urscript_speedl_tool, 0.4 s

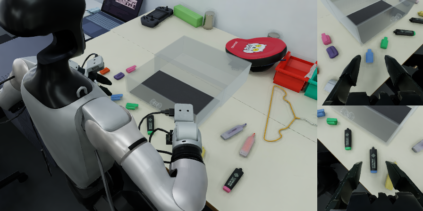R 65 605 483, 0 78 63, 100 2 -3, 54. L -176 606 708, 77 62 12, 16 -2 -99, 53. Camera 667, 0 70 71, 100 0 0

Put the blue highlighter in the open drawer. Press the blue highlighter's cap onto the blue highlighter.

speedl(in_tool([-0.011, 0.003, 0.059, 0.00, 0.00, 0.00]), a=5) # right
rq_move(90) # right
speedl(in_tool([-0.033, -0.012, 0.048, 0.00, 0.00, 0.00]), a=5) # left
rq_move(95) # left
